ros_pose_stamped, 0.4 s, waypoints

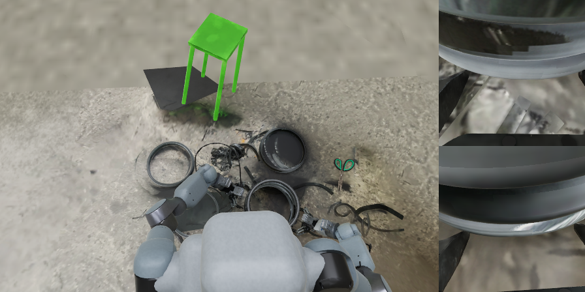R 188 -306 3, 33 69 -65, 90 -43 1, 101. L 289 -95 3, -34 -69 -64, -90 44 0, 101. Camera 55 38 1460, 35 0 -94, -4 -100 -2
right_pose: {position: {x: 0.1884, y: -0.3065, z: 0.0030}, orientation: {x: -0.767, y: -0.484, z: -0.358, w: 0.222}}
right_gripper: {position: 0.1014}
left_pose: {position: {x: 0.2891, y: -0.0953, z: 0.0028}, orientation: {x: 0.480, y: -0.767, z: 0.226, w: 0.360}}
left_gripper: {position: 0.1014}

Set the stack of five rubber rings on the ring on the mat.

right_pose: {position: {x: 0.2062, y: -0.2794, z: 0.0176}, orientation: {x: -0.749, y: -0.474, z: -0.397, w: 0.237}}
left_pose: {position: {x: 0.2774, y: -0.1276, z: 0.0193}, orientation: {x: 0.462, y: -0.756, z: 0.251, w: 0.389}}
